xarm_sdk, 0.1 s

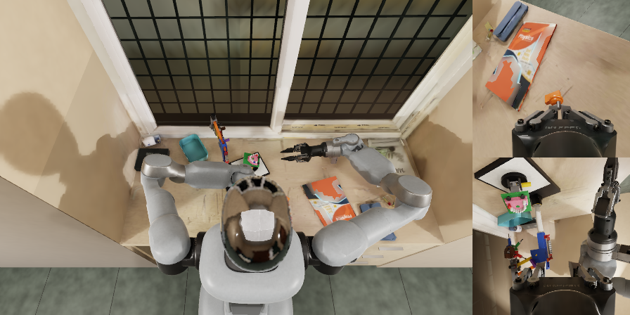R 473 -167 260, -3 98 -22, -98 1 18, 38. L 333 -168 78, -5 -65 -76, -65 60 -47, 7. Camera -151 26 1309, 50 2 -86, 0 -100 -2
right.set_servo_cartesian([472.6, -166.7, 259.9, 140.8, 73.9, -128.7])
right.set_gripper_position(316)
left.set_servo_cartesian([333.1, -168.2, 78.0, -148.1, -26.5, -148.3])
left.set_gripper_position(62)

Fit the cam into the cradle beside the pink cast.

right.set_servo_cartesian([466.7, -170.6, 259.3, 129.2, 77.5, -140.4])
right.set_gripper_position(196)
left.set_servo_cartesian([336.8, -144.1, 101.4, -144.4, -25.8, -149.5])
left.set_gripper_position(0)
